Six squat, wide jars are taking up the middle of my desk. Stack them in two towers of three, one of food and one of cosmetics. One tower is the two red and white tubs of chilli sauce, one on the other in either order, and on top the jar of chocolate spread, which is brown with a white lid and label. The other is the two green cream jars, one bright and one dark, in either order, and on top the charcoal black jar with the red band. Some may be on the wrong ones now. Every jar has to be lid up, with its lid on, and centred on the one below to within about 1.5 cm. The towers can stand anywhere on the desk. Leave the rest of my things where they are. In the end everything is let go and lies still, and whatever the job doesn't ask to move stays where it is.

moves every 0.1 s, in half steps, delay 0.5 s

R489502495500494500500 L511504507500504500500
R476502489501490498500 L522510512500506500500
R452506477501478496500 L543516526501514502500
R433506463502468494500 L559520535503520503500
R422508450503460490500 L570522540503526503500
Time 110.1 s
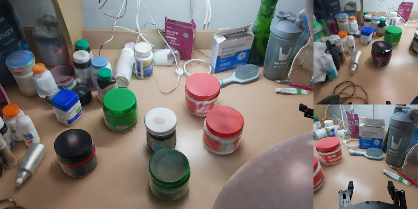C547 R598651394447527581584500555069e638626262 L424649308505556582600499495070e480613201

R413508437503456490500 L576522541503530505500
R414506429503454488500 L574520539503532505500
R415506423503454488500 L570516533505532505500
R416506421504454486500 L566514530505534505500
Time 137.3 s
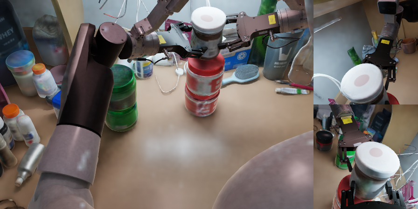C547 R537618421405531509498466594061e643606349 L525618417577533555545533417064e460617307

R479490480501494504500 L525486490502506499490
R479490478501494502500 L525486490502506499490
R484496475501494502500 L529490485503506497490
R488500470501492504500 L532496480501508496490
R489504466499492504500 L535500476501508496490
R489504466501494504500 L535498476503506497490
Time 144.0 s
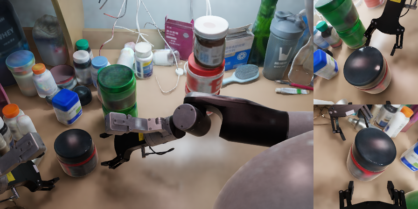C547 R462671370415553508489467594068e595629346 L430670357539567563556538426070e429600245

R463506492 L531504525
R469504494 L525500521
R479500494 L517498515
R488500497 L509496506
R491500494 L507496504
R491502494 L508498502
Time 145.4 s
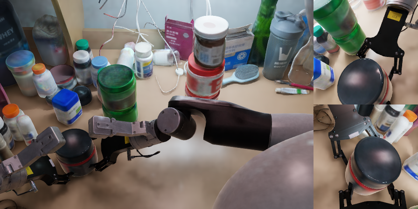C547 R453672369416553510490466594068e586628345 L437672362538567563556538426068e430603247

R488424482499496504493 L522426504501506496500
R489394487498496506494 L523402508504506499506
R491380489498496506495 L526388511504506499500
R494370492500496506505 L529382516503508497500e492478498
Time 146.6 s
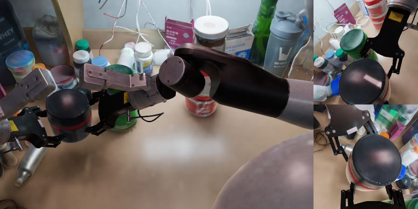C547 R457637373418556513493468594062e589618355 L440636365538569562555537425061e426593247

R543480570500502506500 L581484592504514495500e516506608
R532494567 L570498587501514496500e517496598
R521500560499498504500 L560502578501512498500
R509506536 L547506554501510496500
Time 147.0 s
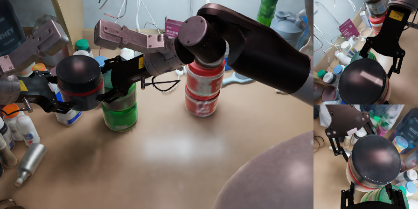C547 R467621382418555517497467594061e595612360 L450620375539569561552538424061e426597260

R500508515 L539510531501508496500
R491502495 L530504512501508498500e503492513
R489496487 L528498503501508498500e498490506
R486492482499494504500 L524492496501508496500
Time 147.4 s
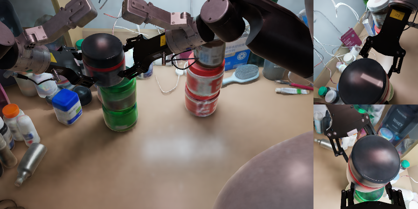C547 R477620399418554520501467594060e603609362 L460620393542568560549538422061e429599278

R484492481499494504500 L524492496503508497500
R487492480499494502500 L526492497503508497500
R487492480499494502500 L526494497501506496500
R485490479499494504500 L524492496501506498500
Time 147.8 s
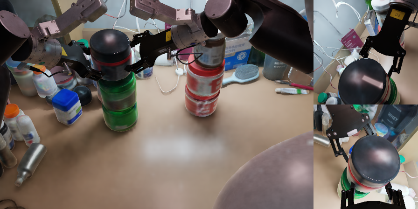C547 R480622405419554521502467594060e604608362 L462622400543568559548538421061e431599285

R485490479499494504500 L524492496501506498500
R485490479499494504500 L524492496501508496500
R485492479499494504500 L524492496501508496500
R485492479499494504500 L524492496501506498500
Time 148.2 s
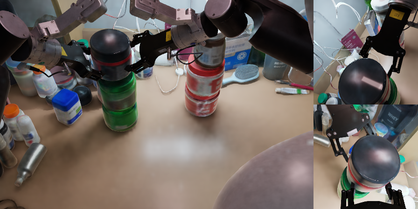C547 R480622405419554521502467594060e604608363 L462622400543568559548538421061e431598285

R485490479499494504500 L524492496501506498500
R485490479499494504500 L524492496501508498500
R485492479499494504500 L524494496503508497500
R484492481499494504500 L524494496503506497500
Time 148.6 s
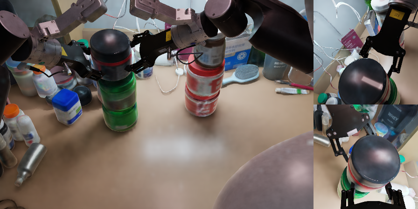C547 R480622405419554521502467594060e604607363 L462622400543568559548538421061e431598285

R484490481499494504500 L524494496501506496500
R485490479499494504500 L524492496501506498500
R485490479499494504500 L524492496501508498500
R487496478501494504500 L526500495501508498500
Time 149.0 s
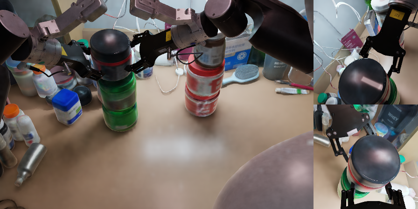C547 R480622405419554521502467594060e604607363 L462622400543568559548538421061e431598285

R490504475501494504500 L529506491501506496500
R493508473499494502500 L532512490501506496500
R493506473499494502500 L532512490501506496500
R490504475499494504500 L529508491501508498500e495492495
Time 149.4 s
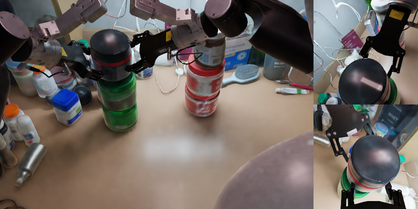C547 R480622405419554521502467594060e605608362 L462622400543568559548538421061e431599284

R486502475499494504500 L524506494499508498500e494488498
R483498479501494504500 L522502496501508498500
R485500479499494504500 L524504496501506496500
R493502481499494504514 L516506494499506496514
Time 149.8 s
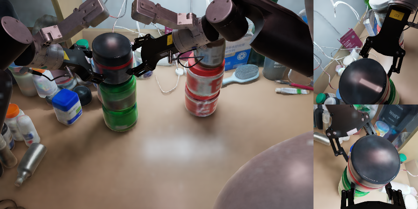C547 R481625404419554521502467594060e605609362 L463624399543568560548539421060e431599284

R498502485499494504506 L508504492499506498507
R506502493499494502506 L498502493501506498507
R514504502 L486502496
R510504503 L486502496e493486494
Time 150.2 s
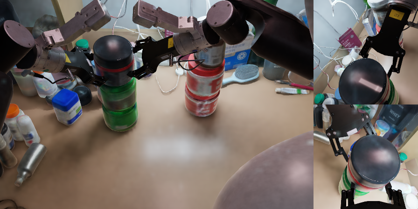C547 R481626404419554522503466594060e606610361 L463626399543568560548539421060e430598283

R504504501 L490500497e493486494
L492496500
L496496501
L496496501
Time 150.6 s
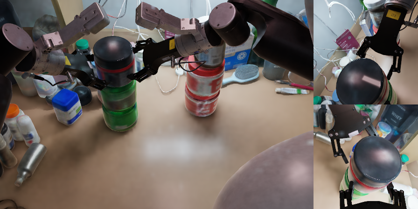C547 R481626403417553519500466594067e607610361 L464627398546567558546538420068e430598282

L496498499
hold
hold
hold
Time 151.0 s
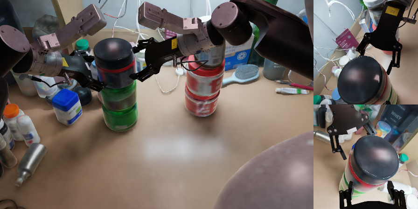C547 R482627404417553519500466594068e608610361 L463627398546567558546538419069e429597282

hold
R517500498 L488500492
R532500498 L476500483
R549498486 L471500461
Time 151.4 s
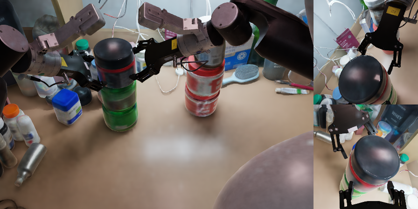C547 R482627404417553519500466594068e609610361 L462627397546567558546538420069e429597281

R556498470 L474500443499498502500
R555500449 L487502424
R552500431 L501502413
R539502442 L502506430
R527502462 L500506452498500499500
R515500483 L502504476
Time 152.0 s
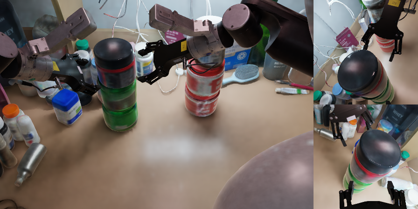C547 R489627401417553518499467594068e615611359 L458627392546567558546538420069e427595276

R505498497 L498502493
R501498504
R501496502
R501496502
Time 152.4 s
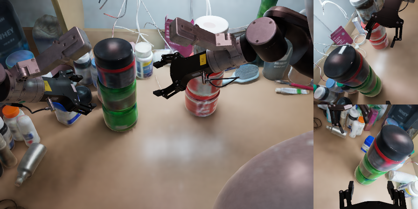C547 R498627389417553518499467594068e625613355 L458627378546567558546538420069e424592262

R501496504
hold
hold
hold
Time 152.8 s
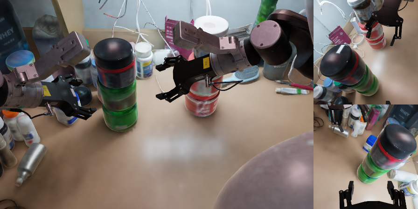C547 R499627387417553518499467594068e627614354 L458627376546567558546538420069e424591259

hold
hold
hold
hold
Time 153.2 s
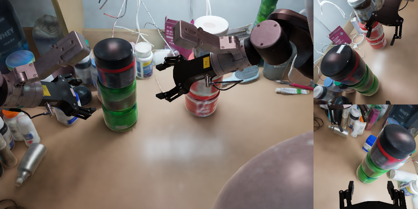C547 R499627387417553518500467594068e627614354 L458627376546567558546538420069e424591259

hold
hold
hold
hold
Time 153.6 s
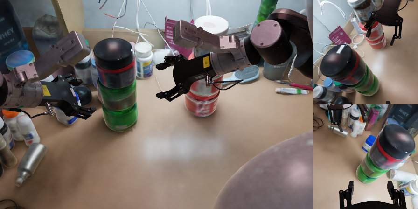C547 R499627388417553518500466594068e627614354 L458627376546567558546538420069e424591259

hold
hold
hold
hold
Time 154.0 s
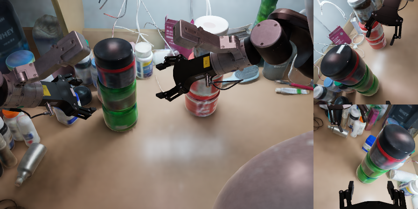C547 R499627388417553519500466594068e627614354 L458627376546567558546538420069e424591259

done
